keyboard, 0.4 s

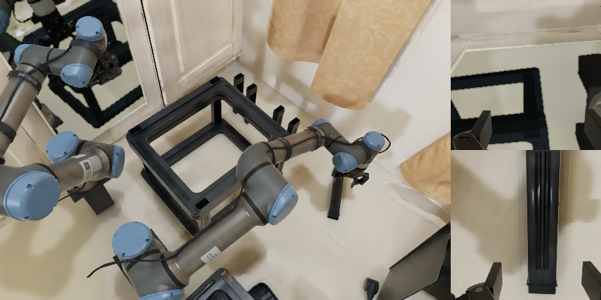R 504 1353 719, -9 100 -3, 96 8 -28, 68. L -453 947 926, -22 94 26, -76 0 -65, 80. Camera 1494, 0 84 55, 100 0 0

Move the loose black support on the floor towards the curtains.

L> x1
